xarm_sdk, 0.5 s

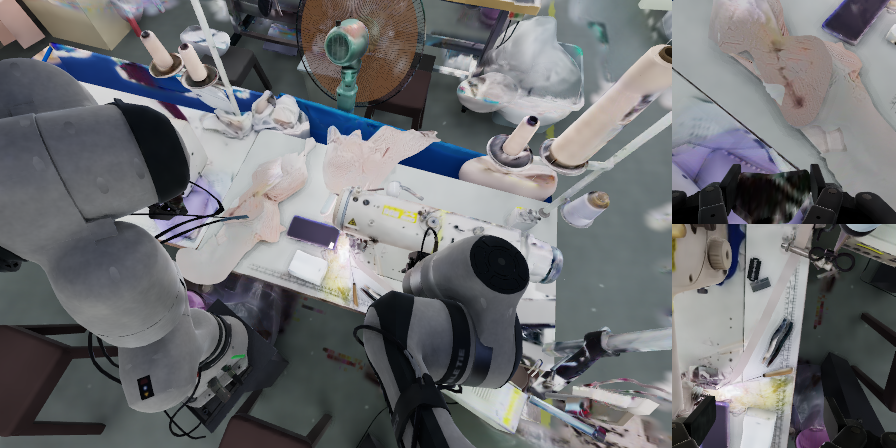R 342 2 240, 3 16 -99, -91 -41 -10, 89. L 208 634 135, 41 -26 -87, -54 -84 0, 62. Camera 134 23 920, 34 26 -91, 61 -79 0
right.set_servo_cartesian([341.8, 2.0, 240.4, -174.4, 7.6, -64.9])
right.set_gripper_position(850)
left.set_servo_cartesian([207.7, 634.0, 135.3, 179.9, -29.5, -32.3])
left.set_gripper_position(591)

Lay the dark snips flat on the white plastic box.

right.set_servo_cartesian([342.0, 1.9, 240.4, -174.3, 7.5, -64.9])
left.set_servo_cartesian([232.4, 581.5, 144.0, 177.5, -27.0, -43.6])
left.set_gripper_position(211)
